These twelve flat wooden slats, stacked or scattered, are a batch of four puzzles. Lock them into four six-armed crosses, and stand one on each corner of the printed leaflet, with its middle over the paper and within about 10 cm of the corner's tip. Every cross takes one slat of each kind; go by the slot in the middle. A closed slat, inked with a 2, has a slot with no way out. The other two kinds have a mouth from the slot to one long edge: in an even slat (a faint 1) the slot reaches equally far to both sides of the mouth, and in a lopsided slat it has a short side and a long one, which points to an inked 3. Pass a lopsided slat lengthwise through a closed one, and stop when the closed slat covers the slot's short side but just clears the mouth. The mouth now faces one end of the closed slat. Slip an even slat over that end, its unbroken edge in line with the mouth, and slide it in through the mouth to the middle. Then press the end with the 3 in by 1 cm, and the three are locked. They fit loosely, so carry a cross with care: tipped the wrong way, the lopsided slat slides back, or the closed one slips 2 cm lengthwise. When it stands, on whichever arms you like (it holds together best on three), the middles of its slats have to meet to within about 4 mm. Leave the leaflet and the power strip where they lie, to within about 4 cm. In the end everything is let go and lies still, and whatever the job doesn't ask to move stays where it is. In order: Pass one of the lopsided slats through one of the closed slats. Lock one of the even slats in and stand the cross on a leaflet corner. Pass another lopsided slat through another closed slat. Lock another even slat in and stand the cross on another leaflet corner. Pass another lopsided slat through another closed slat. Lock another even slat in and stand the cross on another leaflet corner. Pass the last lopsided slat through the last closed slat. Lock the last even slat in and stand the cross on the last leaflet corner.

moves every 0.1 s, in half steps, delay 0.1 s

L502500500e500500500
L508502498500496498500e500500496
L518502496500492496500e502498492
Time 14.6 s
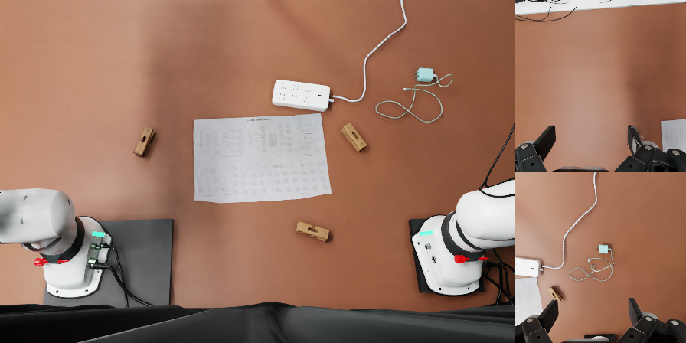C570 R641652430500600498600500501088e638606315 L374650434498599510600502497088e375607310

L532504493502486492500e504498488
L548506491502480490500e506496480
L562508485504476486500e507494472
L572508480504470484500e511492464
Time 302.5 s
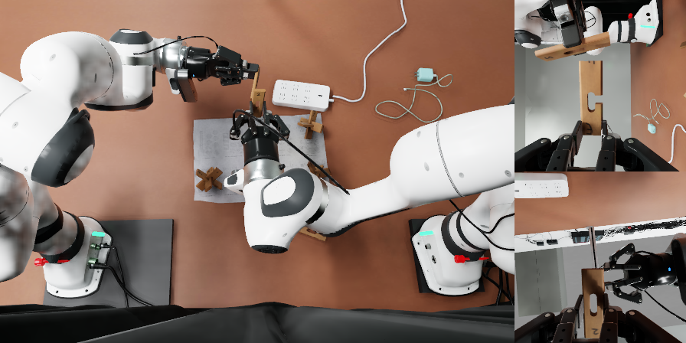C570 R501692361494521597401491496027e605611298 L502696385599500484501600501027e414618309

R486526496494498494490
R490518496496498496490
R496510496
R500504494
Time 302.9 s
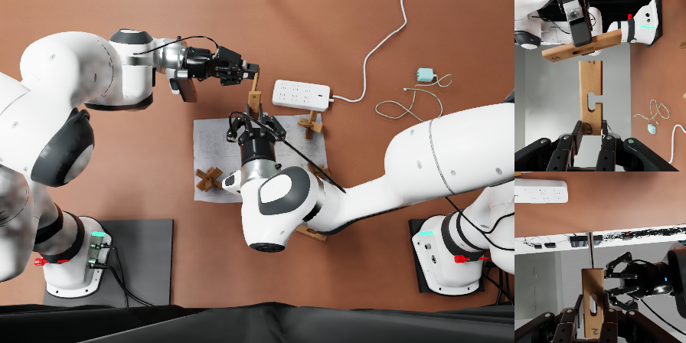C570 R499696361493524597400493494027e603611299 L501696385599500483500600501027e414617309

R502498496
R504498496
R504498498
R506498500
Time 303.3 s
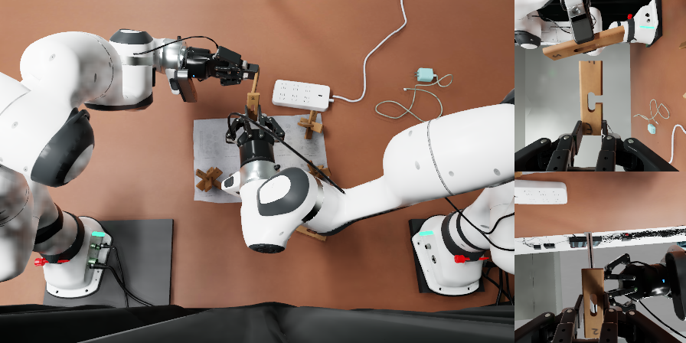C570 R498696360492524597400493494027e603612299 L501696385599500483500600501027e414617309

R506498500
R506498500
R506498500
R506498498
R506498498
R504498504
R504496508
R506496512
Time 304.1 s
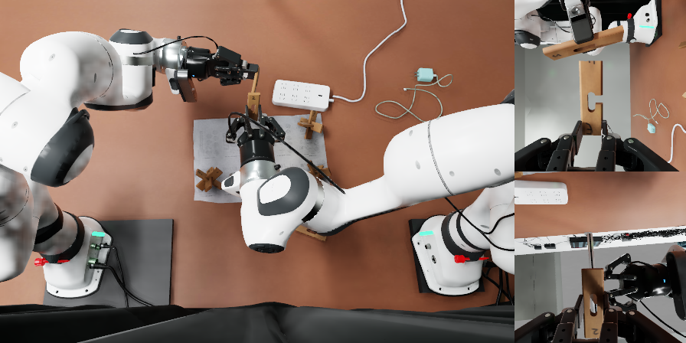C570 R498696360493524597400493494027e603612299 L501697385599500484500600501027e414617309

R506496514
R504498514
R502502514
R500504514
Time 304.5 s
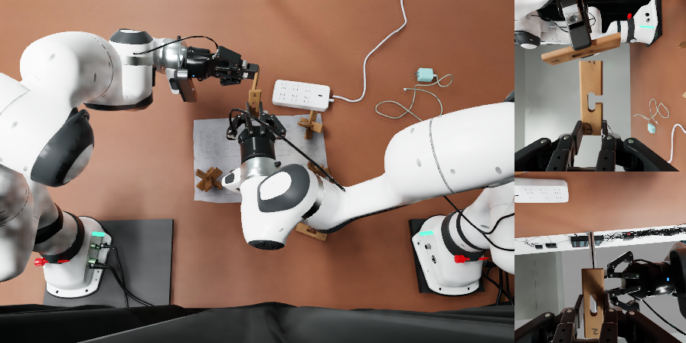C570 R499695362494524597400493495027e603611299 L501696385599500484500600501027e414617309

R500504516
R500504514
R498504514
R498504510
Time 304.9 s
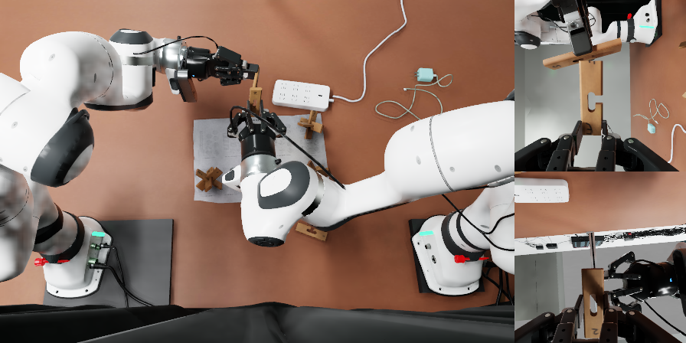C570 R499695363494525597400493496027e603611299 L501697385599500484500600501027e414617309

R496502510
R494502508
R492502508
R490502508
R486502508
R484502508
R484502508
R484502508
R484504508
R486504508
R486504508
R488504506
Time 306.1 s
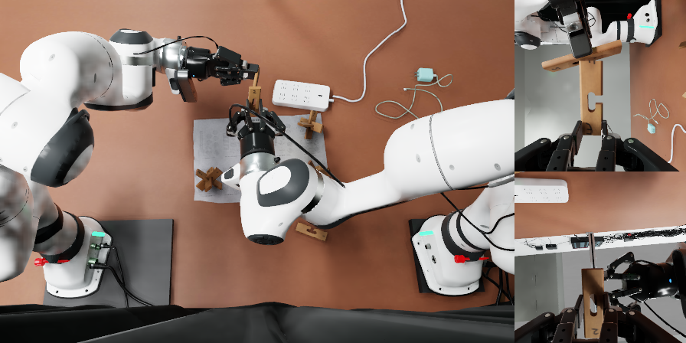C570 R499695364494525597400493495027e603612299 L501697385599500484500600501027e414617309

R492504504
R494502502 L502500496
L502500496
L502500496
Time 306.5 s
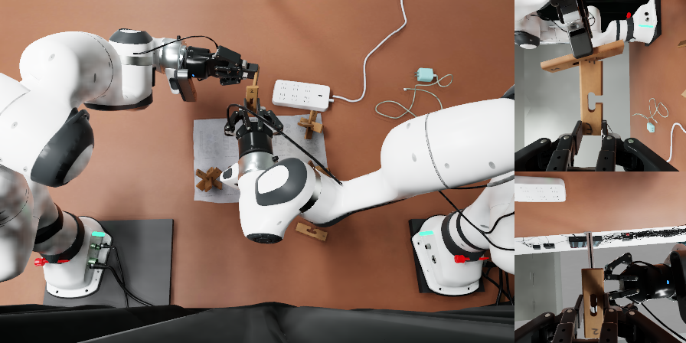C570 R498696365493525597400494494027e602612300 L501697386599500484500600501027e414617309

L502500496
L502500496
L502500496
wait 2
R508498498500510498490
R516500500498518494490
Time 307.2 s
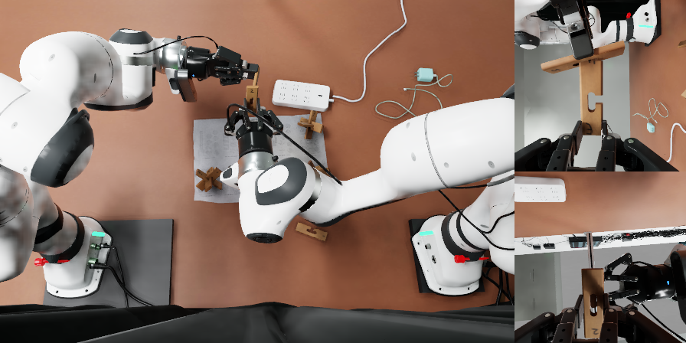C570 R498696365493525597400494494027e602612300 L501697386599501484500600501027e414617309

R514500498498524494490
R514502500498528492490
R512502500498530492490
R510504500498528492490
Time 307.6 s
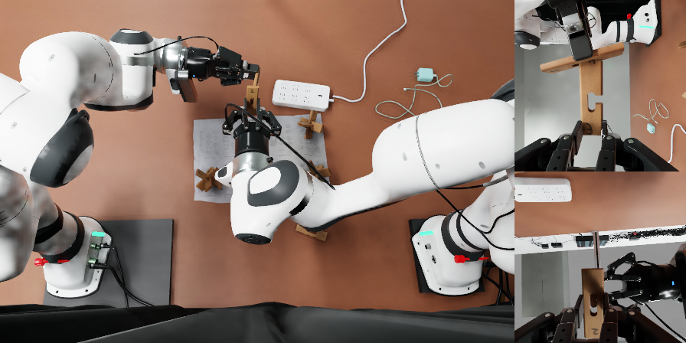C570 R498696365500524597400495502027e599614301 L502697385599500484500600501027e414617309

R508508498496526492490
R506510498496524492490
R504514496498520494490
R504516496498516494490
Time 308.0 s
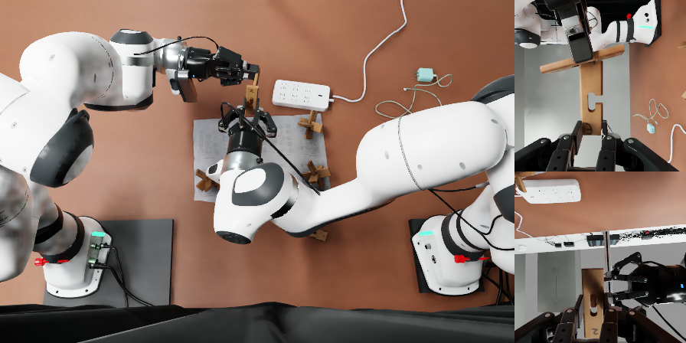C570 R498696365510524596401497511027e594617301 L502697385599500484500600501027e414617309

R504518496498512494490
R504518496500510496490
R506516498502508496490 L502496502
R508512498504508496490
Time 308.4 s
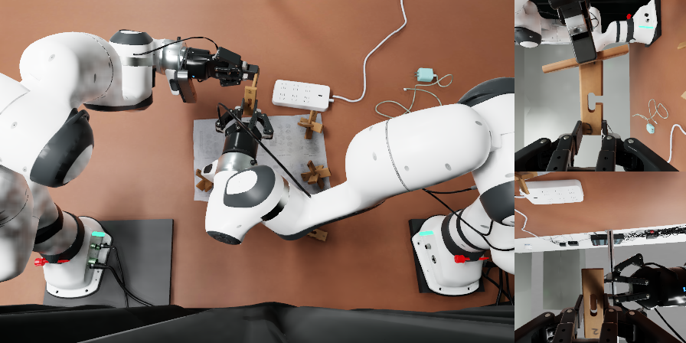C570 R497697365514523596401498514027e590619302 L501697385599500484500600501027e414617309

R510508502506508496490
R510504504508506496490
R510506504510504498490 L500498506
R510508504510504498490 L500498506
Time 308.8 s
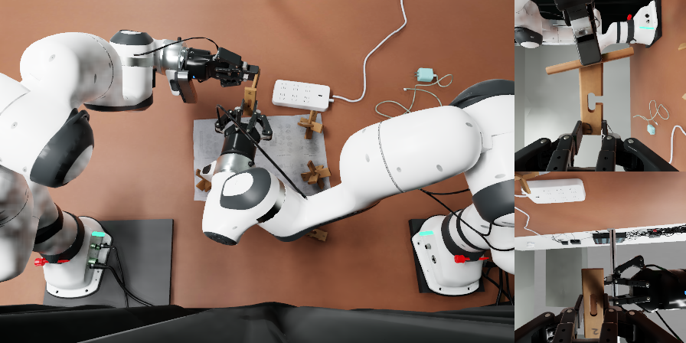C570 R497698365516522596401499516027e589621302 L502697385599500483500600501027e414617309

R510508504508504498490 L500498506
R510508502506504500490 L500498506
R510508502 L500498504
R510506502 L500498504
